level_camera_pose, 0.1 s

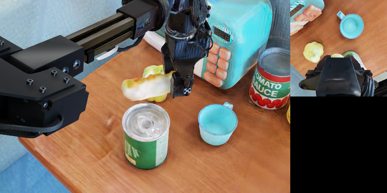R 43 475 430, -1 100 0, 23 0 -97, 30. Camera 589, 0 77 64, 100 0 0
R511619358499600500523500403030

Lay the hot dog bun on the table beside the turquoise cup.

R520619351499600500515500401000
